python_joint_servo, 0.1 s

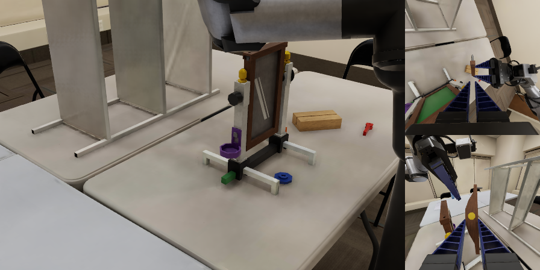R joints -19 -70 19 -101 22 -42 -3, 436 -147 349, 43 90 -3, 90 -44 -2, 30. L joints -83 43 -41 -98 85 71 35, 426 -91 397, 26 -66 -70, -37 -74 56, 13. Camera -206 912 640, 58 -68 -45, -76 -65 0
right.servo_j([-0.336, -1.216, 0.338, -1.761, 0.392, -0.726, -0.047])
right.gripper.move(0.030)
left.servo_j([-1.454, 0.755, -0.712, -1.713, 1.479, 1.245, 0.612])
left.gripper.move(0.013)

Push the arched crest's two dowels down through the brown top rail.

right.gripper.move(0.000)
left.servo_j([-1.468, 0.744, -0.721, -1.703, 1.474, 1.245, 0.581])
